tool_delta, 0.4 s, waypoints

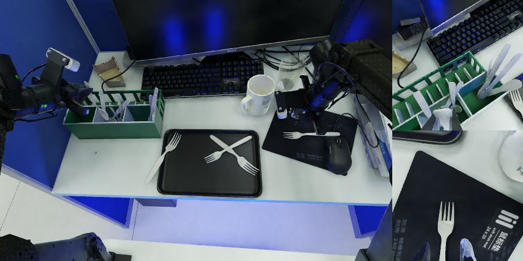R 228 617 377, -22 97 5, -3 -5 100, 24. L -312 463 394, 42 60 67, 83 5 -56, 9. Camera 723, -8 87 49, 100 9 0

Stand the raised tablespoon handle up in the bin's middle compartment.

R434493521506475509501 L518487528502498498493
